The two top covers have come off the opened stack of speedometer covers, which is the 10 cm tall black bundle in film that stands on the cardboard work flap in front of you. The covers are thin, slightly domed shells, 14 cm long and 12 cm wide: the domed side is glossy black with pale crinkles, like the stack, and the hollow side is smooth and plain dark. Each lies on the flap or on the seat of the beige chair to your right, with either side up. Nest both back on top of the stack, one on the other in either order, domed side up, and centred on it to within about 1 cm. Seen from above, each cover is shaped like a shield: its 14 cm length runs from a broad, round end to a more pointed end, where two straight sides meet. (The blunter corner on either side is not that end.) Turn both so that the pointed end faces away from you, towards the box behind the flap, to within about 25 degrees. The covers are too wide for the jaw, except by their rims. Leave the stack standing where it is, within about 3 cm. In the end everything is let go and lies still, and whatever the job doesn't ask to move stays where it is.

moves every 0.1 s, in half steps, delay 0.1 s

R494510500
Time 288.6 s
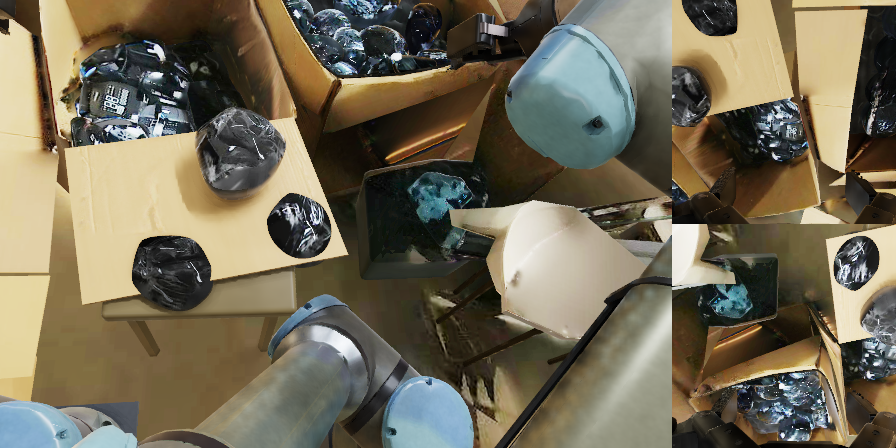C561 R561596356497587549400500493087 L424596345498588547400501494087

R488520499
R484526499502498500500
R484526501
R484526501
R484526501500498500500
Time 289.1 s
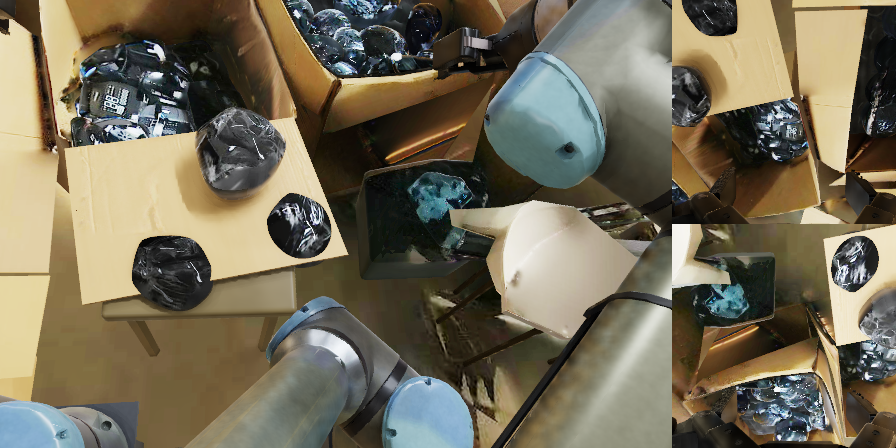C561 R558600356496587550400500492087 L424596345498588547400501494087

R486526499
R486526499502496500500
R486526499
R484526501502498500494
R484526501500498500494
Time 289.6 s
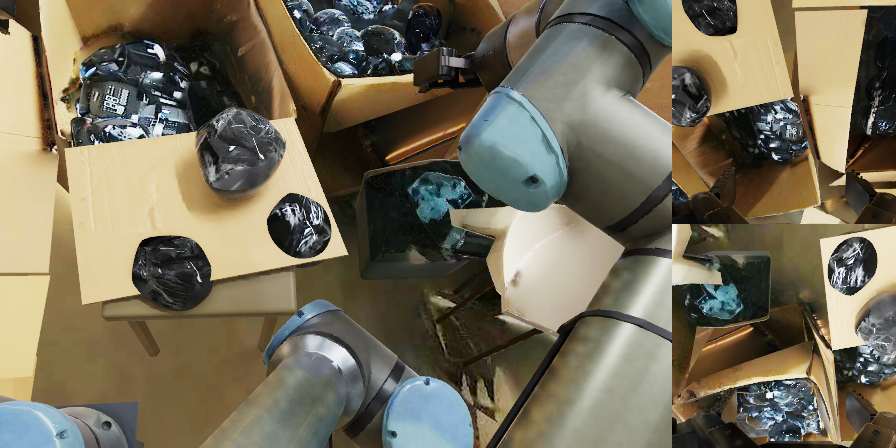C561 R554607356495586550401500490087 L424596345498588547400501494087

R484526499500498500494
R486526499
R484526499502498500500
R484526501
R484526501
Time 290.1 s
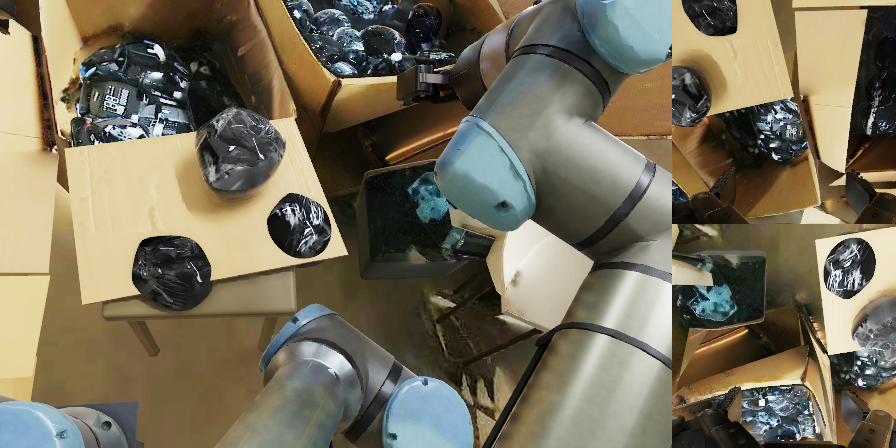C561 R551613356494586551401500489081 L424596345498588547400501494087

R484526501502498500500
R486526499
R484526499502498500495
R484526501500498500495
R484526499
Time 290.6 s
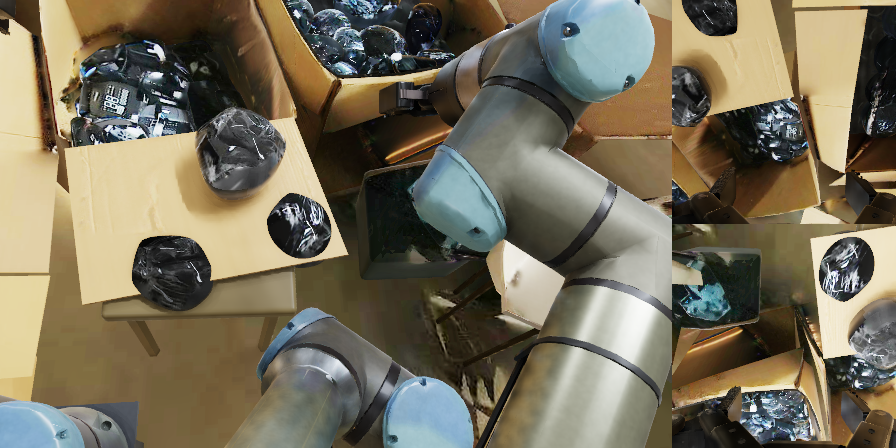C561 R548619356493585552401500487079 L424596345498588547400501494087

R486526499502498500500
R484528499
R484526501502496500500
R484526501
R486528501
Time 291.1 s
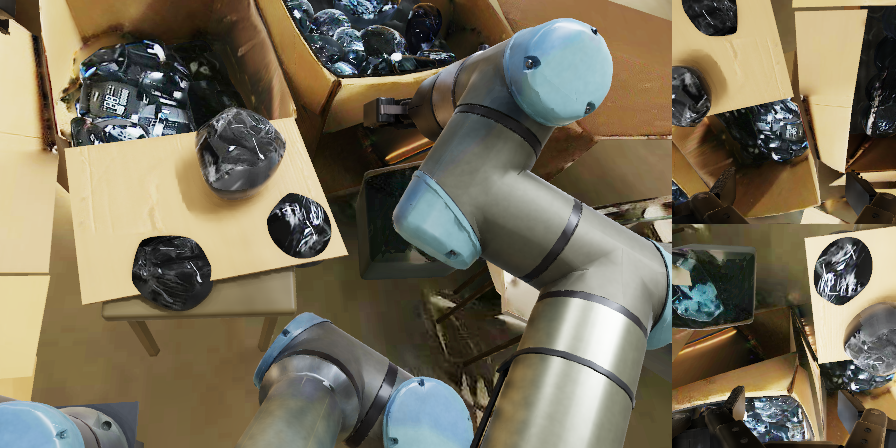C561 R544625356492585552401500485076 L424596345498588547400501494087

R484526501
R486526499502498500500
R486526499
R486526499
R484526501500498500494
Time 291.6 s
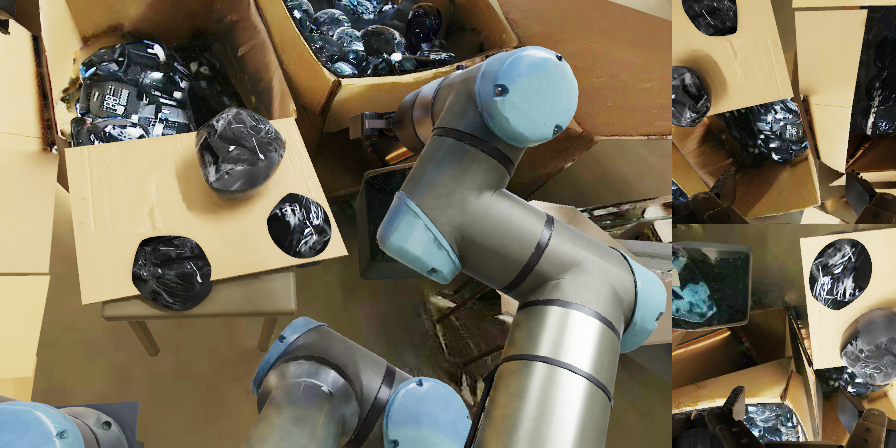C561 R540631356491584553401500484076 L424596345498588547400501494087

R484528501500496500494
R484528501502496500494
R484528499
R484526499
R484526499
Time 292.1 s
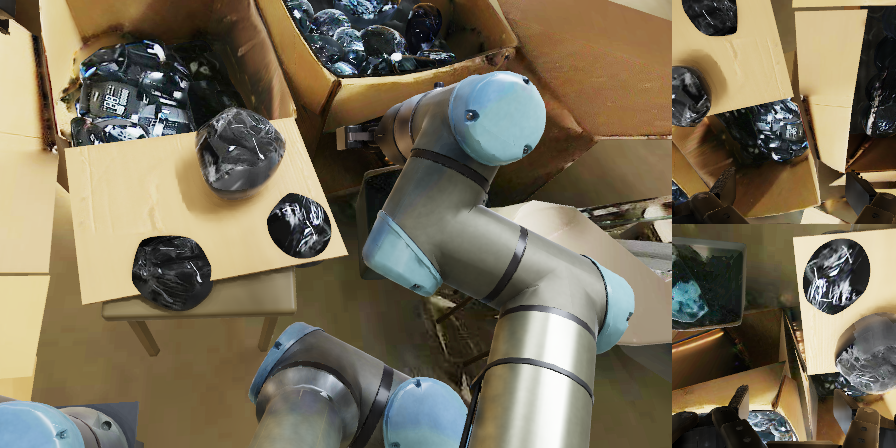C561 R537638356490584553402500482070 L424596345498588547400501494087

R486526501500498500500
R484528501
R486526499502498502500
R484528499
R484526499502498500500
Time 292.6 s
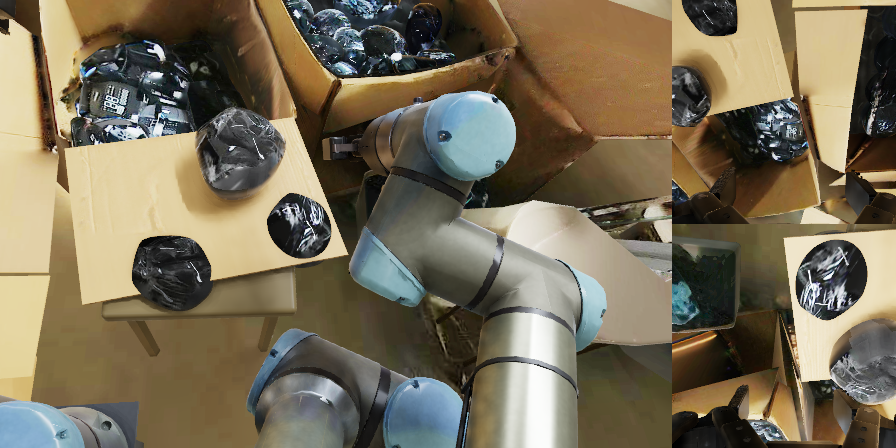C561 R533644356489583554402500481070 L424596345498588547400501494087

R484526501
R486526499500496500494
R486528501500496500494
R484528501502496500495
R484528501
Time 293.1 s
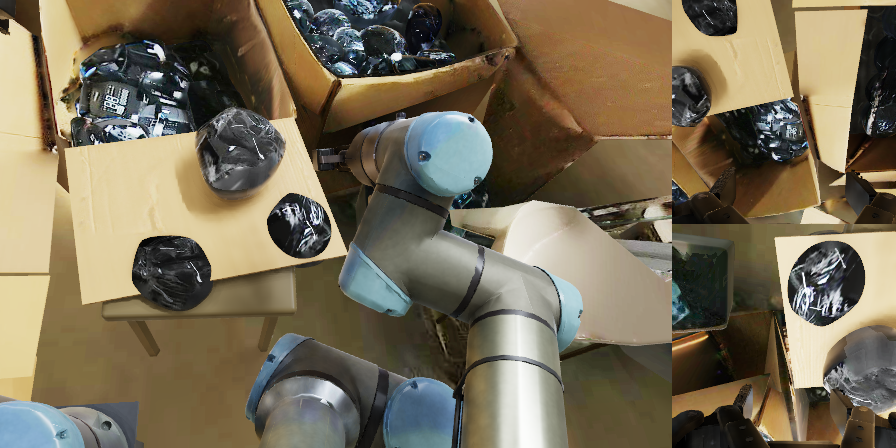C561 R530649356488583554402500478065 L424596345498588547400501494087

R484528499
R486526499
R484526499500498500500
R484526499
R484528499502496502500
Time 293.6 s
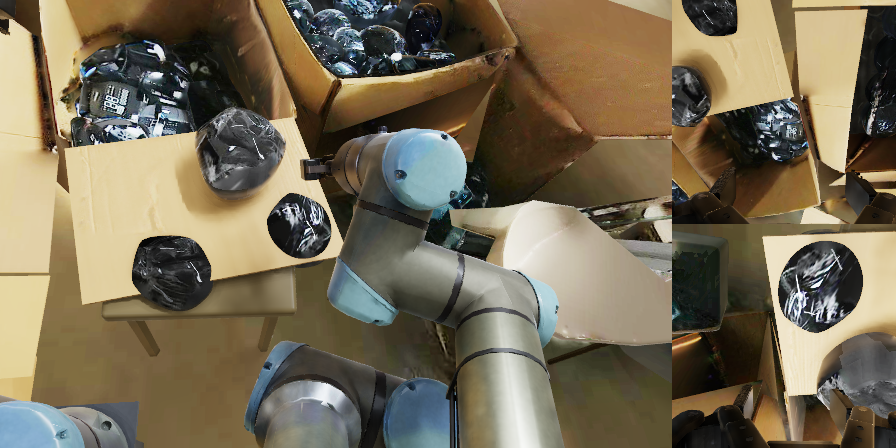C561 R526656356487583554403500477065 L424596345498588547400501494087

R486528499502498502495
R486528501502498500495
R486526501500500500495
R486528499
R486528499500498500500
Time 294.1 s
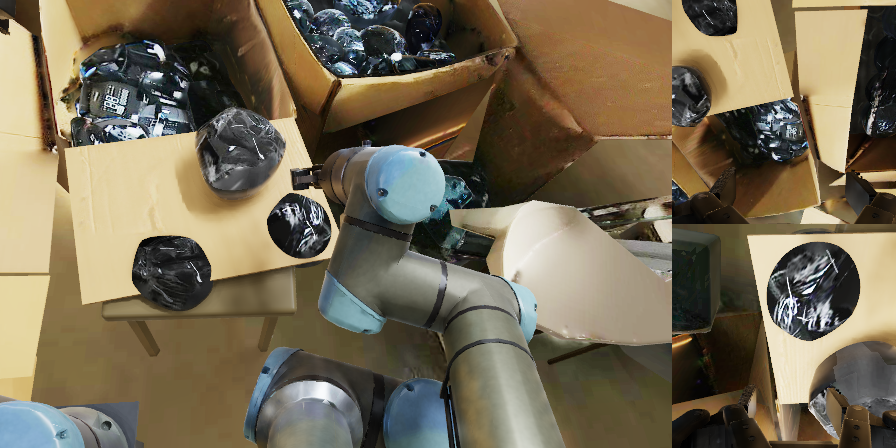C561 R523662356486582555403500476060 L424596345498588547400501494087

R488528499
R488528499
R488530499
R488528499
R492526499
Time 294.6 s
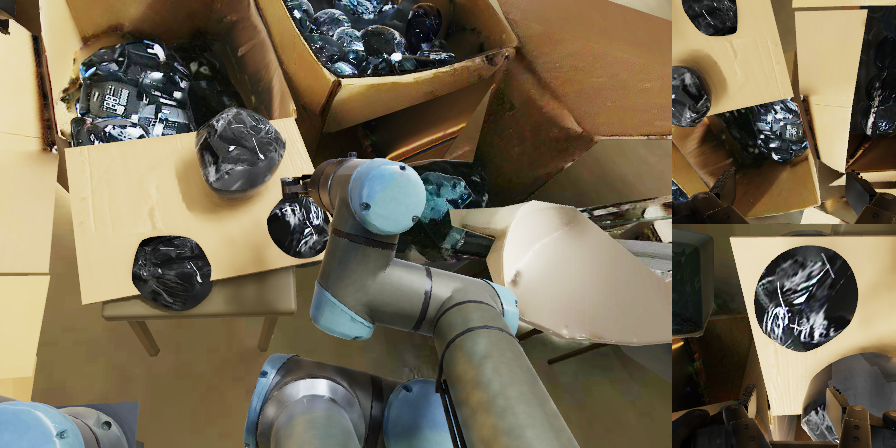C561 R520669356486582555403500475060 L424596345498588547400501494087

R492524499
R492524499
R492520499
R494518500
R496518500
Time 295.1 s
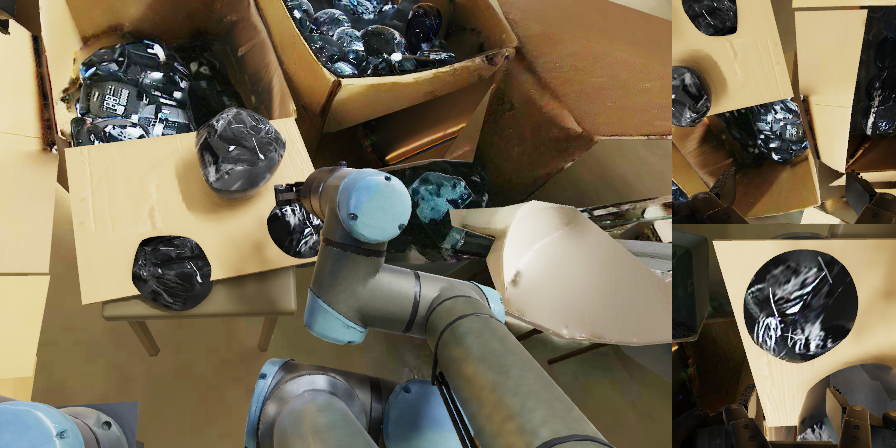C561 R519673356486582555403500475060 L424596345498588547400501494087

R496518500
R496514500
R496512500
R496512500
R498510500
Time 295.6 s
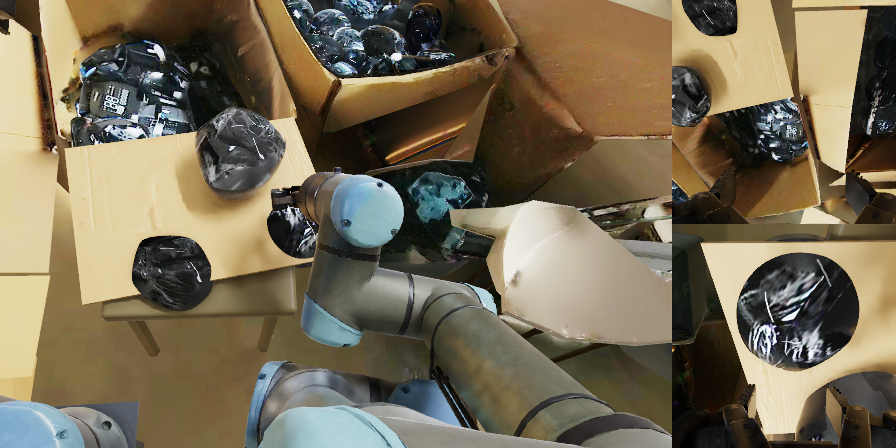C561 R518677356486582555403500475060 L424596345498588547400501494087

R498508500
R498506500
R496508500
R498508500
R498508500
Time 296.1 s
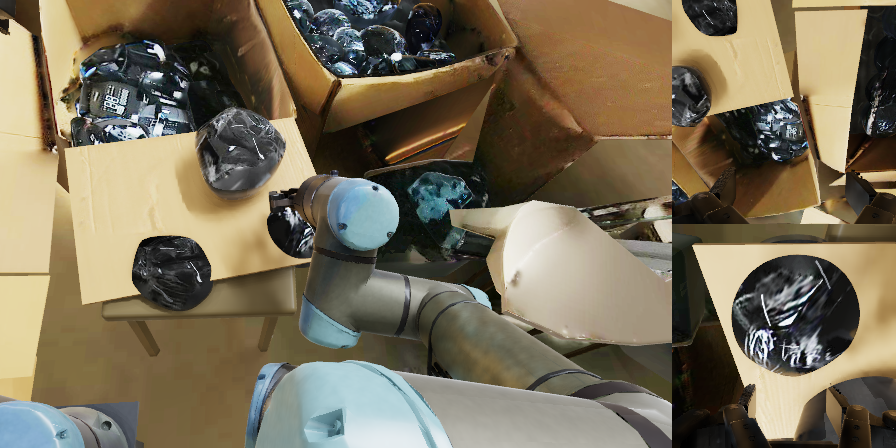C561 R517679356486582555403500475060 L424596345498588547400501494087

R498506500
R498504500
R498504500
R498506500
R498506500
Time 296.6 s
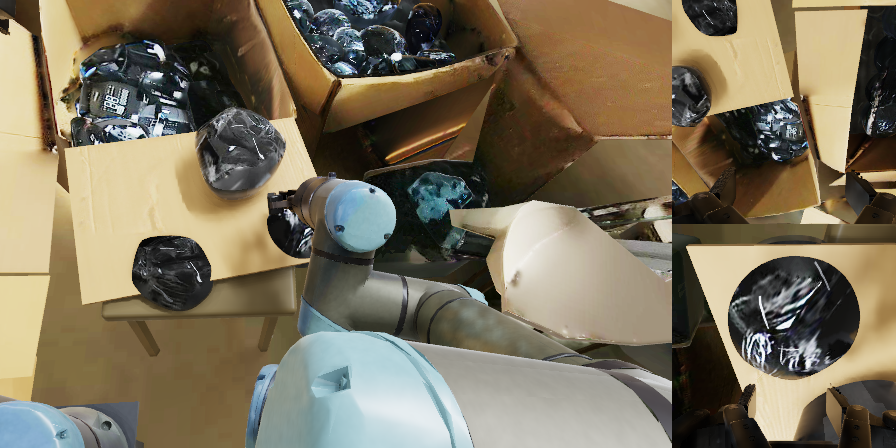C561 R516680356486582555403500475060 L424596345498588547400501494087

R500506500
R500504500
R498506500
R498506500
R498506500
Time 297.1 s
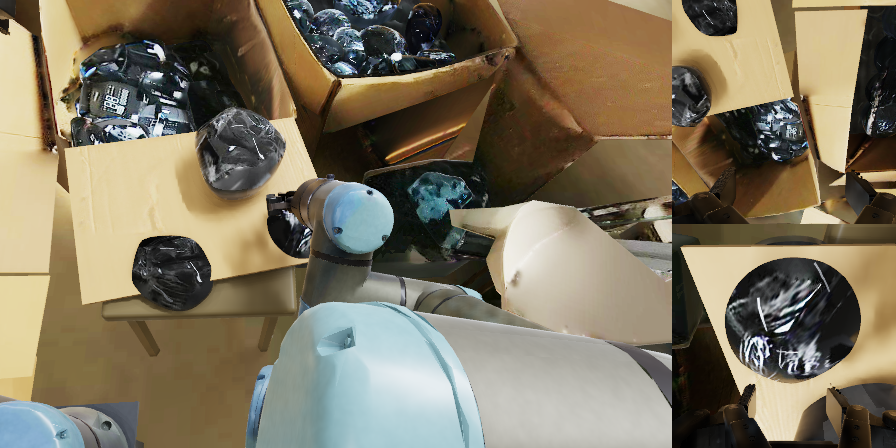C561 R516681356486582555403500475060 L424596345498588547400501494087

hold
hold
hold
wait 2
R497506508
R495514516
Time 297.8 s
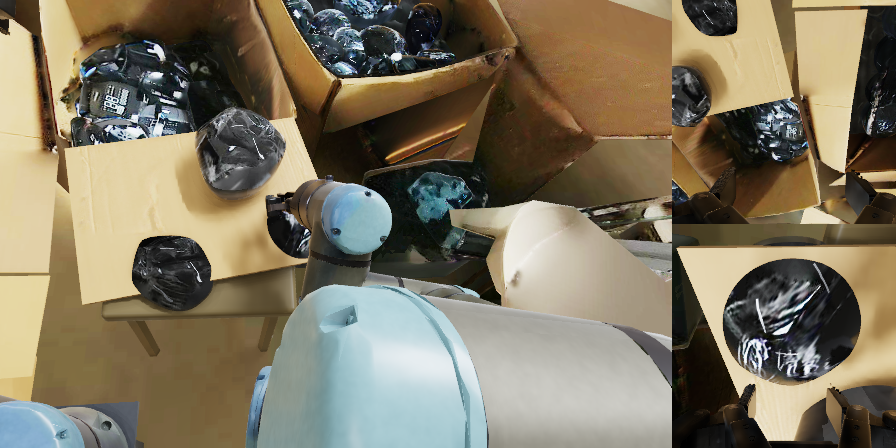C561 R516682356486582555403500475060 L424596345498588547400501494087

R494520524502498500500
R496518526
R496518524
R497516522
R497516512
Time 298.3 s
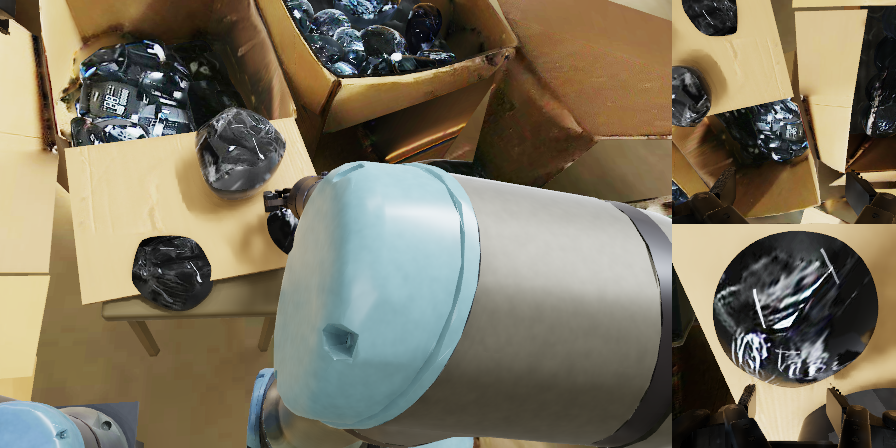C561 R515687361485582555403500474060 L424596345498588547400501494087

R498512506
R500508496
R503504490
R505502484
R507498482
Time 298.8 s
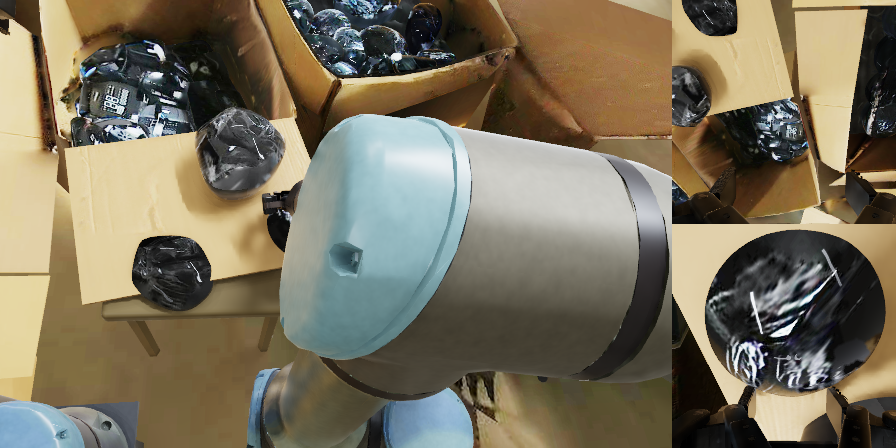C561 R515688360485582555403500474060 L424596345498588547400501494087

R507498478
R507498478
R505498478
R505498478
R505500486
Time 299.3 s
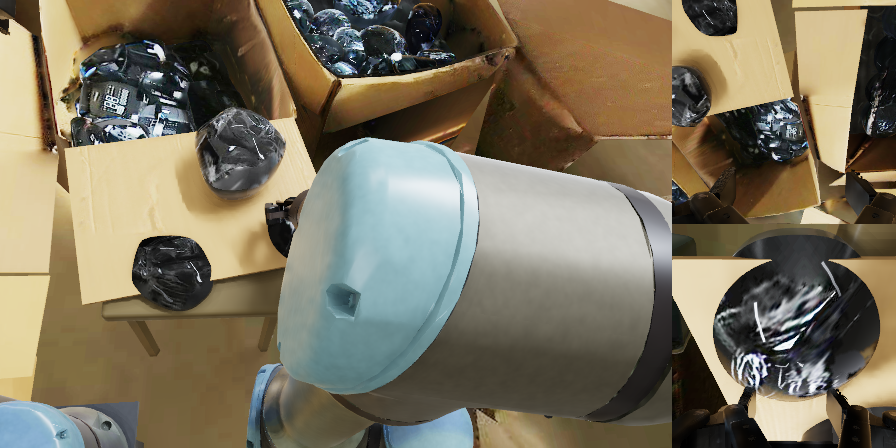C561 R516688355485582556403500474060 L424596345498588547400501494087

R505500488
R505500486
R505500484
R505500486
R505500486
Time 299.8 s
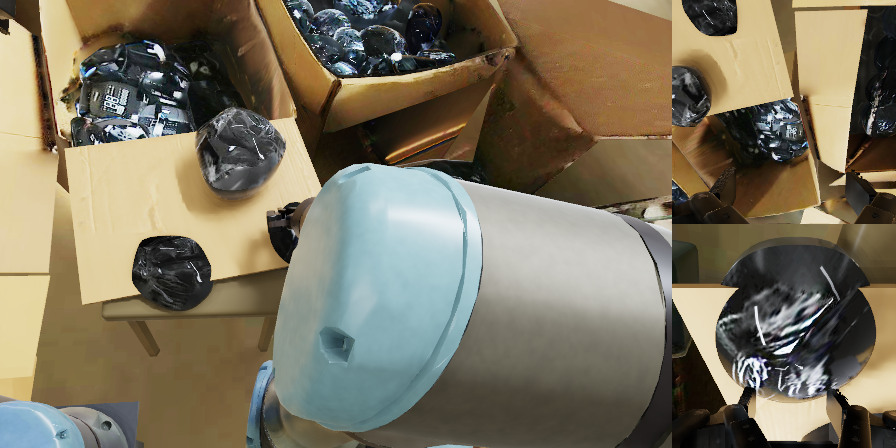C561 R517688352485582556403500474060 L424596345498588547400501494087

R503500486
R503500490
R503498492
R503498492
R503496492
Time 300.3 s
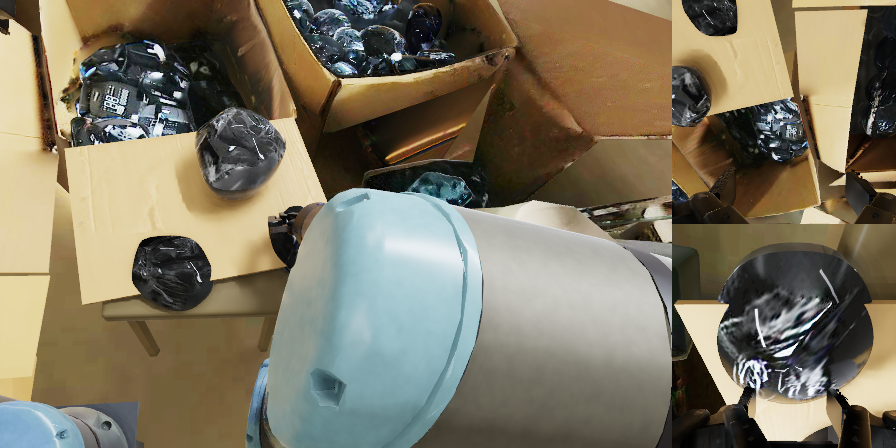C561 R518687349485582556403500474060 L424596345498588547400501494087

R502498494
R502492496498500500500
R500488498
R502486500484500497506
R502490500472500492506
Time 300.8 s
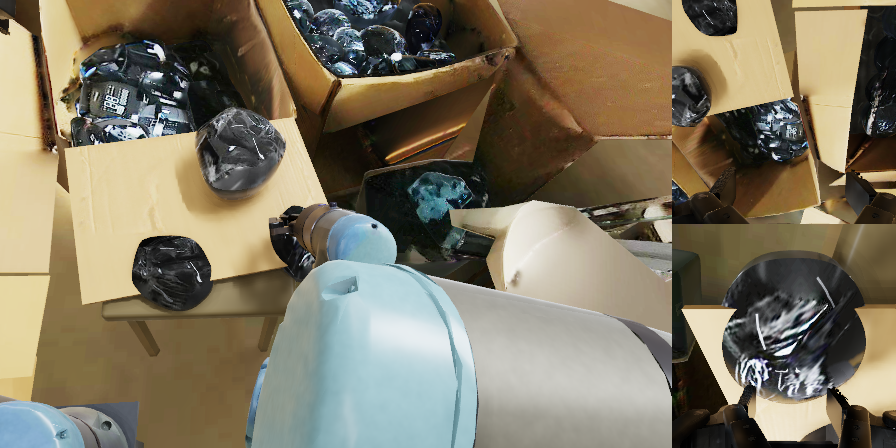C561 R518686348485583554403500474060 L424596345498588547400501494087

R502490502463500489513
R500494500461500489508
R500494500459500489514
R500494500459500489508
R500496500459500489514
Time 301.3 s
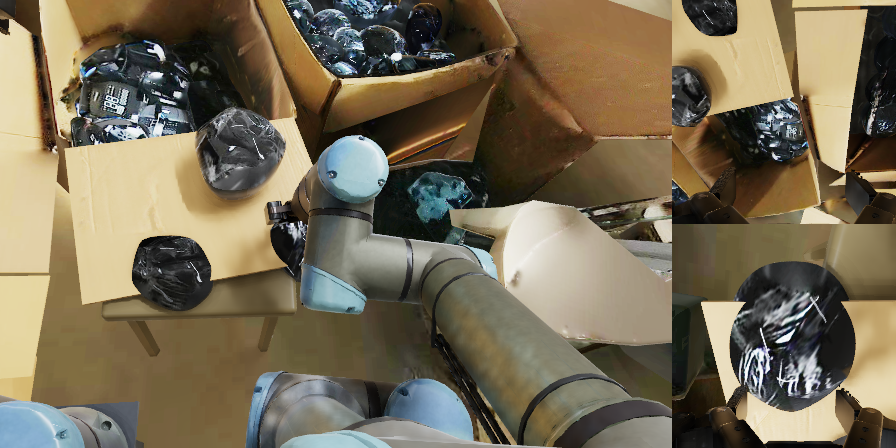C561 R518685348493597523403500474079 L424596345498588547400501494087

R500496500459500489508
R500496500474500492507
R500496502490500497500
hold
hold
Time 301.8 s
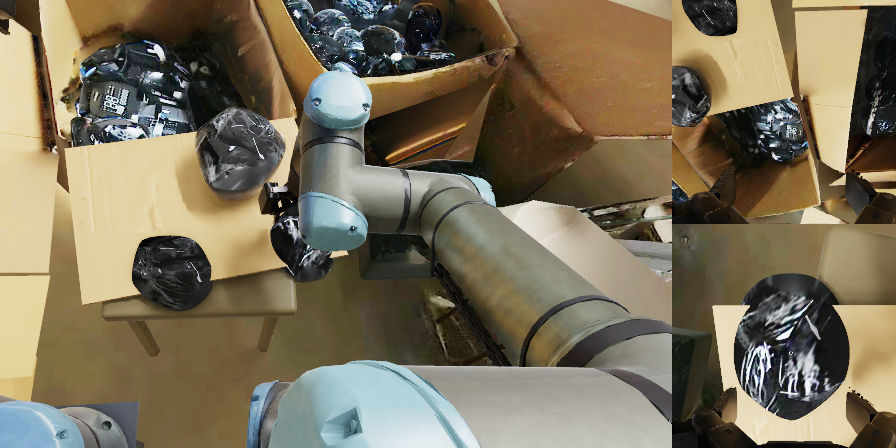C561 R518684348498600505403500474087 L424596345498588547400501494087

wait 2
R497504510506498500492
R495510520512496503492
R490514525518496505484
R490514525518496505491
R490512525518496505484
R490514525516496505491
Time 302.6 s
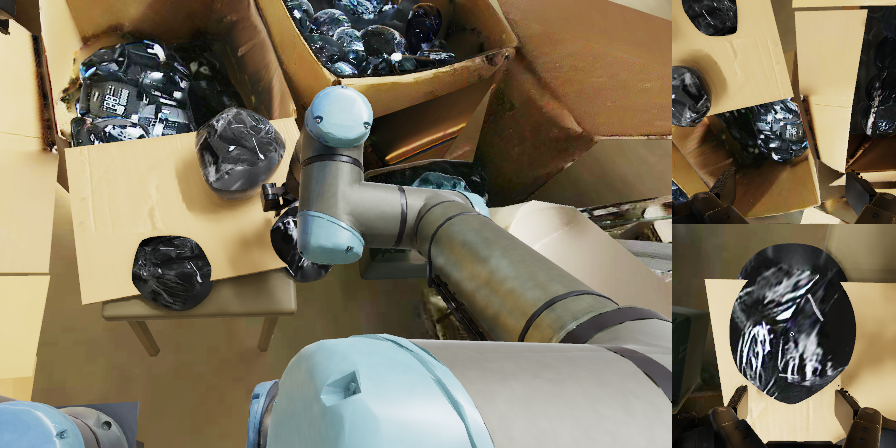C561 R516686353495598518404500471071 L424596345498588547400501494087

R493514520514496505489
R495514514510496503500
R500510502
R500510496
R503506488
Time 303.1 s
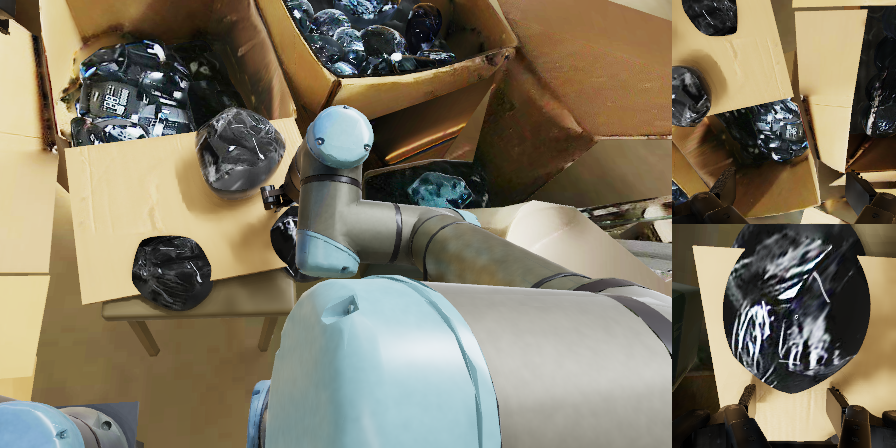C561 R516689355492597524405500469060 L424596345498588547400501494087

R505504488
R507500484
R507500482
R505500480
R505500480
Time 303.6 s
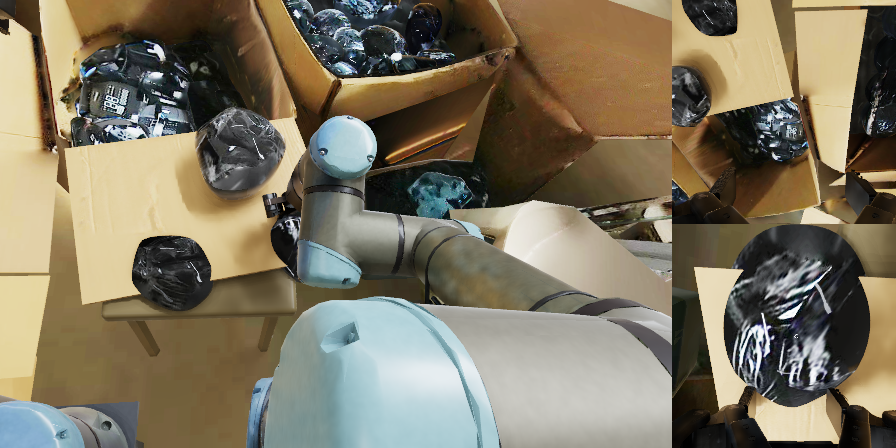C561 R517689352492597525405500469060 L424596345498588547400501494087

R503500484
R505500486
R505500488
R505498486
R503494490
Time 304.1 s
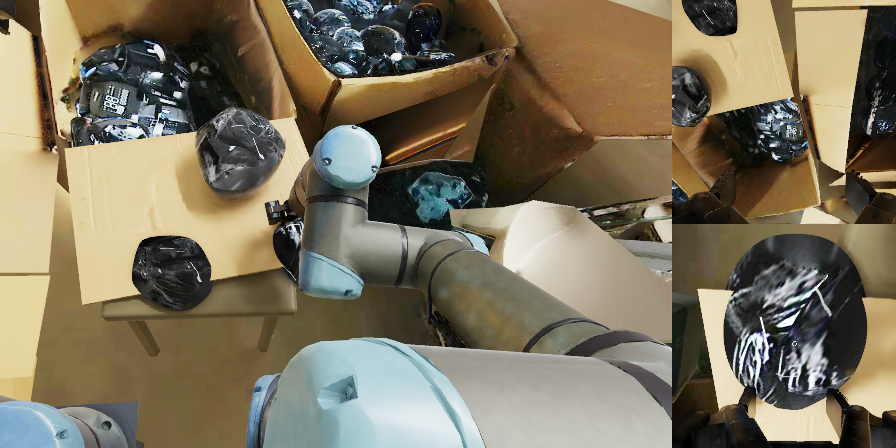C561 R518689349492597525405500469060 L424596345498588547400501494087

R500490494
R500484494492500497509
R502480496484500495509
R502478494473500490527
R503480492465500488519
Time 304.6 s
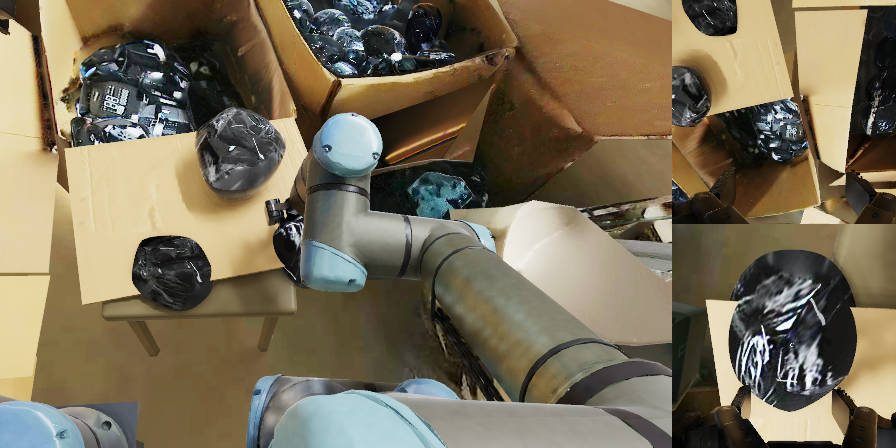C561 R518686347495599516405500469069 L424596345498588547400501494087

R500488494474500492518
R500496498490500497507
hold
hold
hold
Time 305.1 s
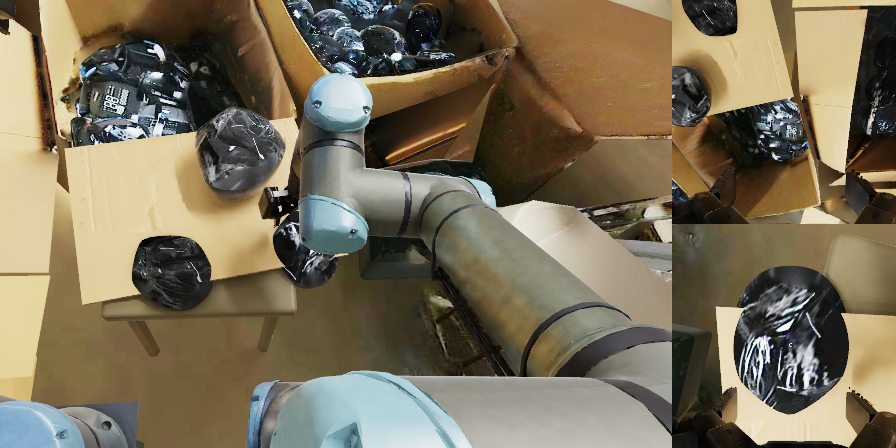C561 R518684346498600505405500469087 L424596345498588547400501494087

hold
R505500488496502498500
R508502476494502498500
R510504471492502497500
R510504471492500497500
R512504471492500497500
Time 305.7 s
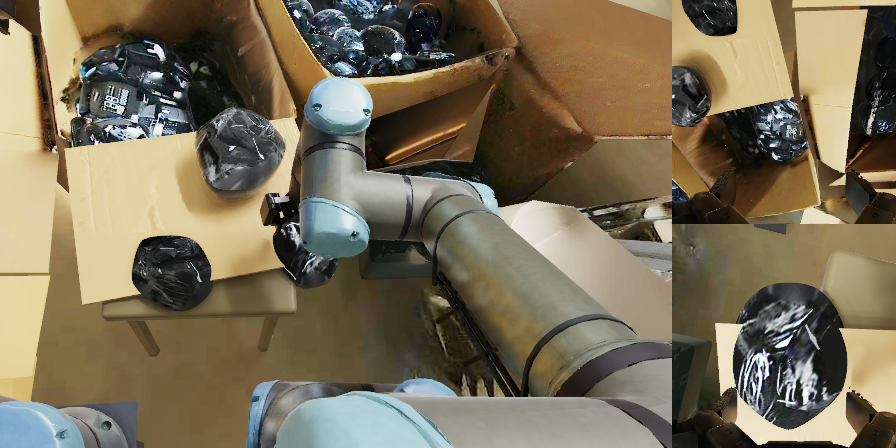C561 R519685343500600501405500470087 L424596345498588547400501494087

R512504469492500497500
R510504471492502497500
R510504471492502497500
R510504471492502497500
R510504469492502497500
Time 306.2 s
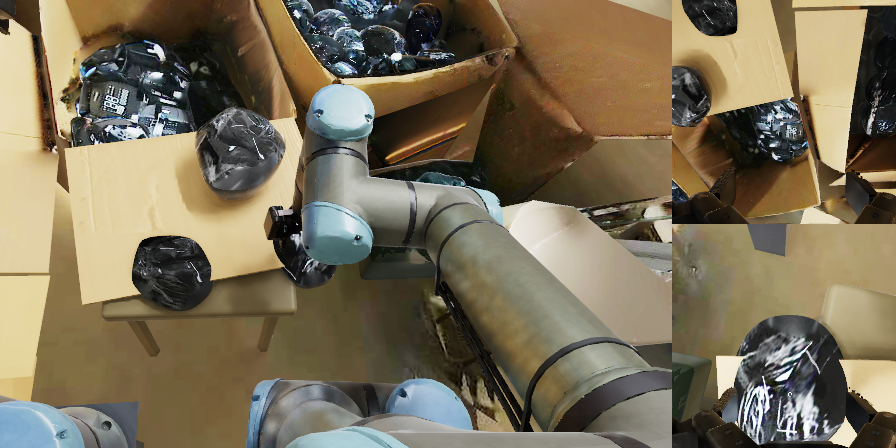C561 R522685336501600495404500471087 L424596345498588547400501494087

R510504471492500497500
R512504471492502497500
R507502482
R507502482496502498500
R507504480496500498500
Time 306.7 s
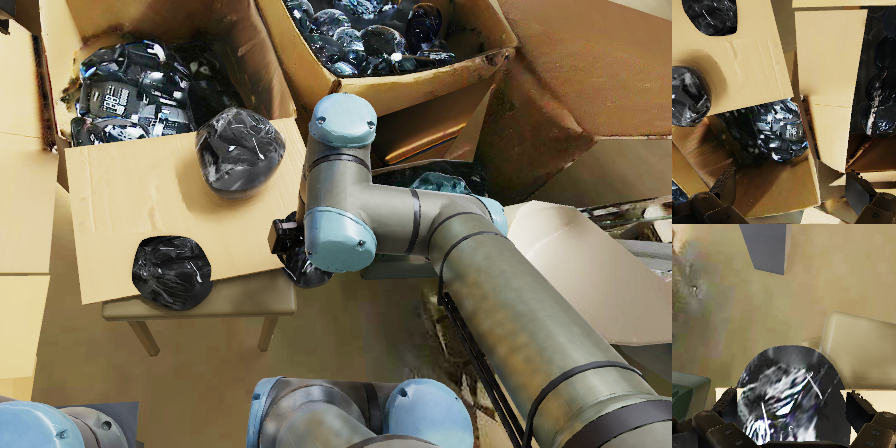C561 R524686330503599490404500472087 L424596345498588547400501494087

R507504480
R505504482496500500500
R505506484
R505506482
R505504488
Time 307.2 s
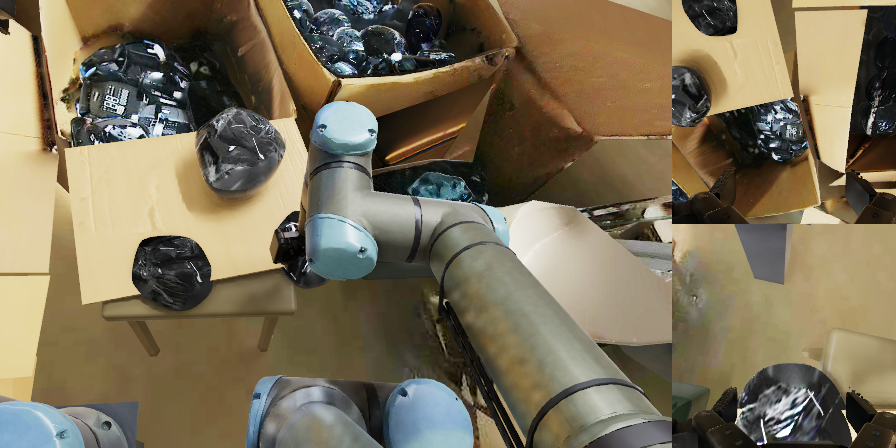C561 R525687325504599487404500472087 L424596345498588547400501494087

R505504490
R505506490
R503508488
R503506490498500498500
R503506492
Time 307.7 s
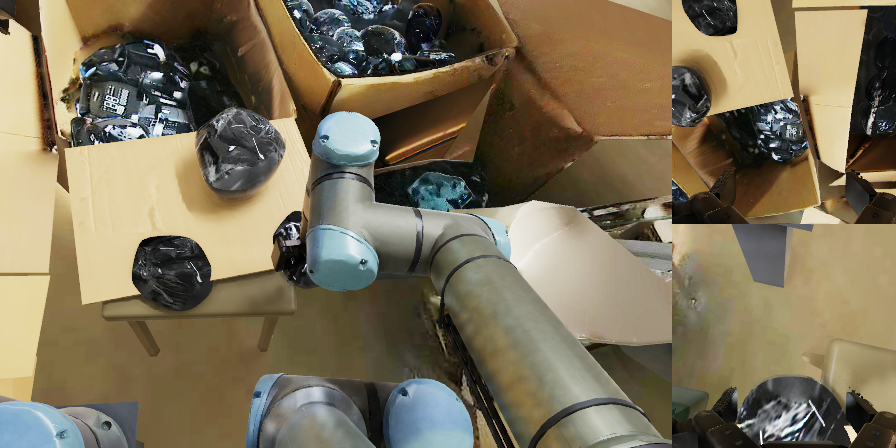C561 R526689323504599487404500472087 L424596345498588547400501494087

R502506494
R502506494
R502506494
R502504494
R502504496
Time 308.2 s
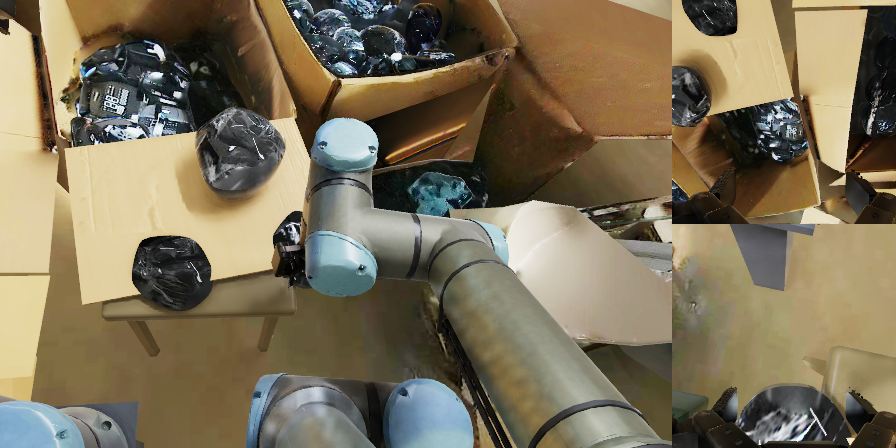C561 R526690322504599486404500471087 L424596345498588547400501494087

R502504496
R502504498
R502504498
R502504498
R502506498
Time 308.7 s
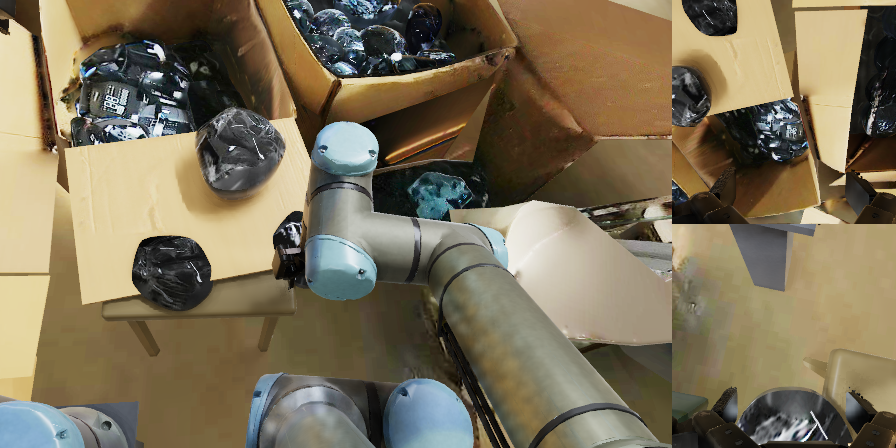C561 R527691321504599486404500471087 L424596345498588547400501494087

R500506498
R500506498
R500506498
R502506498
R502506498
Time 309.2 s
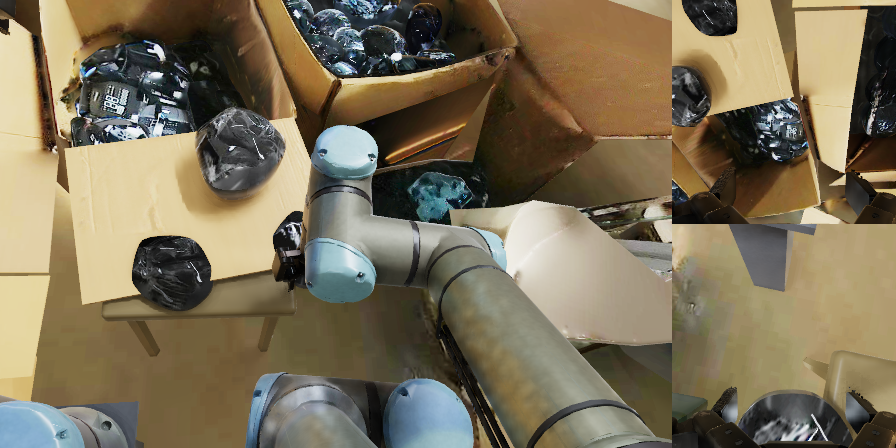C561 R527692321504599486404500472087 L424596345498588547400501494087

R502504500
hold
hold
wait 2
R500504500
R500506502
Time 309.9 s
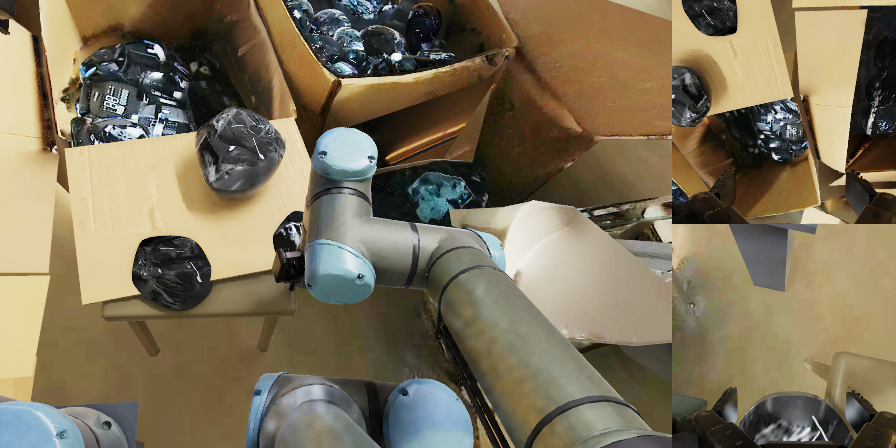C561 R527693321505599486404500472087 L424596345498588547400501494087

R498508502
R498508504500500502500
R498506504
R498502506
R495500508
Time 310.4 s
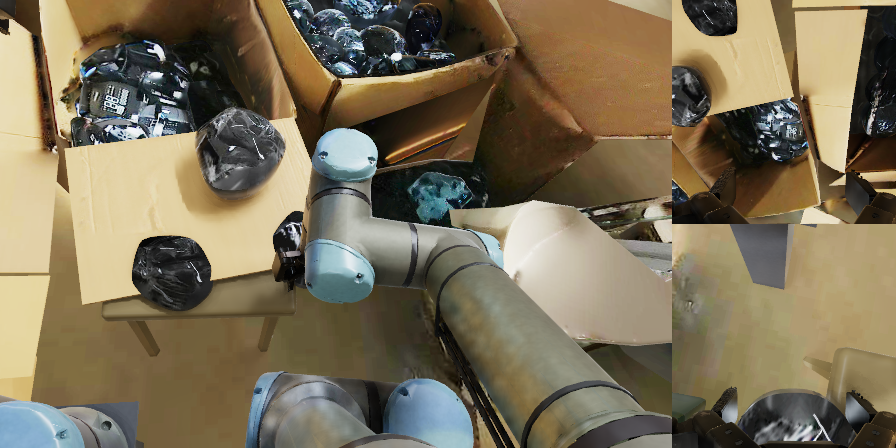C561 R527694321504599486404500472087 L424596345498588547400501494087

R495498510
R495500510
R497500510
R497500508
R498498504
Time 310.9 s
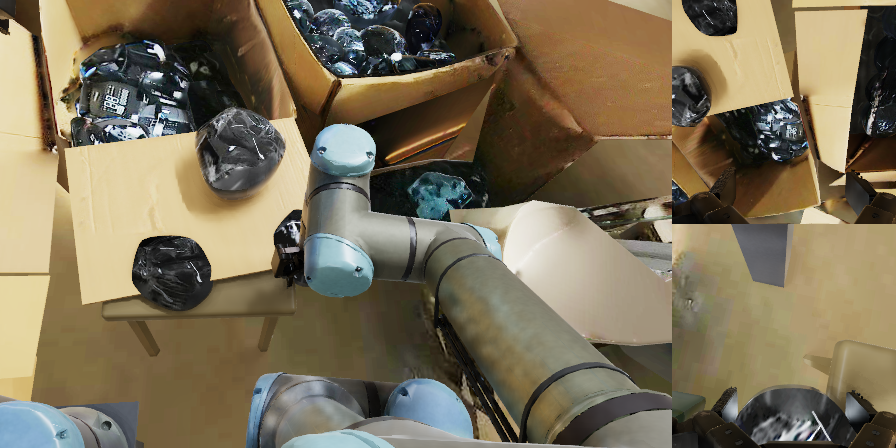C561 R526694323504599486404500472087 L424596345498588547400501494087

R498498502500500500494
R498498502500500500494
R498498502500500500494
R498500500502500500495
R498500500500500500495
R500500500500500500495
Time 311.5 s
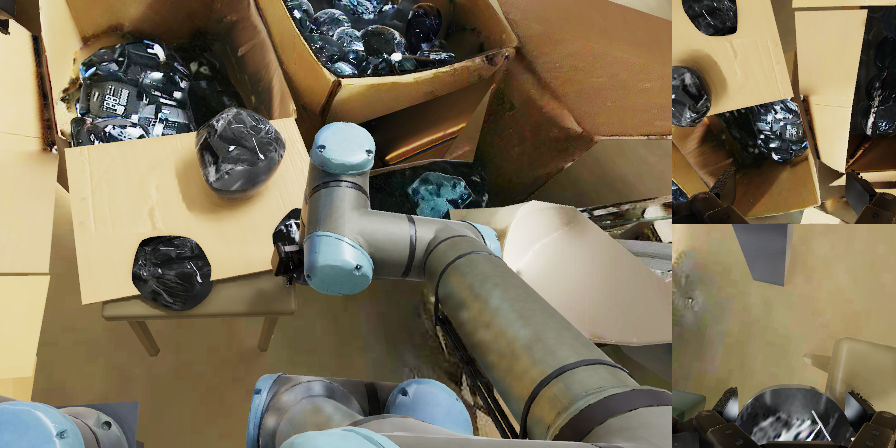C561 R526694324504599486404500472086 L424596345498588547400501494087

hold
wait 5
R500496500
R500492500
R500482500
R500474502
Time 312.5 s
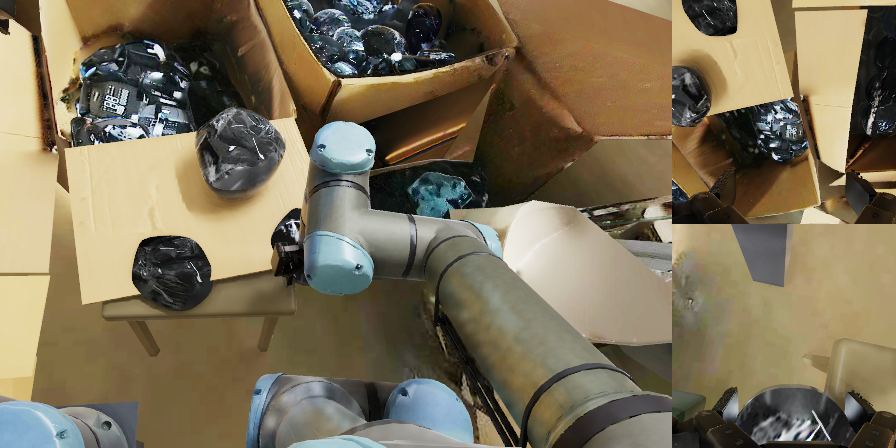C561 R526693323504599486404500472086 L424596345498588547400501494087

R500468502
R500468502
R500480502
R500492502
hold
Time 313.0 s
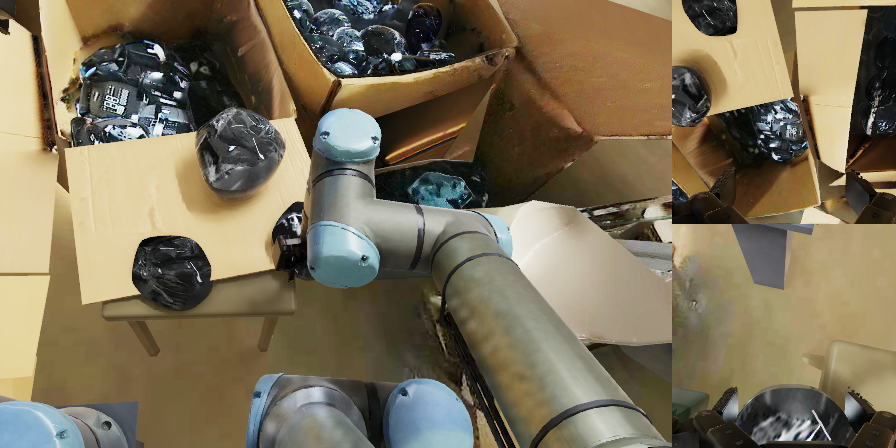C561 R526687323504599486404500472086 L424596345498588547400501494087

hold
R494490506
R489480509
R485474513
R487474513500502500490
R487474515
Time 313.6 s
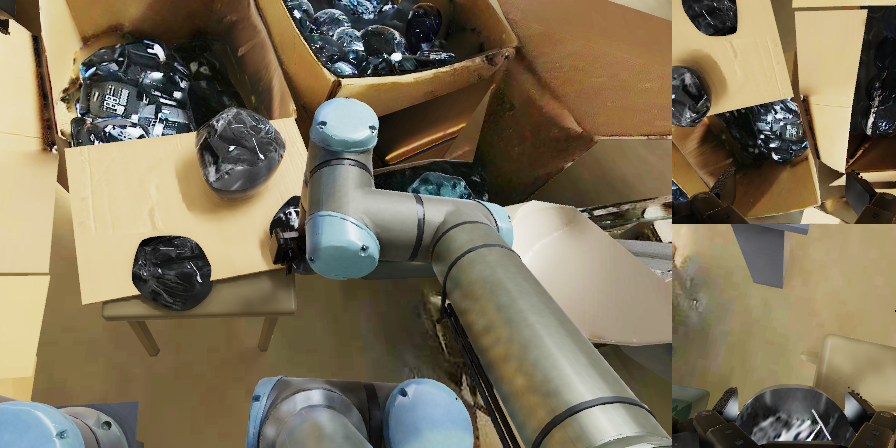C561 R524684325504599486404500472086 L424596345498588547400501494087

R487474513
R485476513500502500490
R485474513
R485474515
R485474513
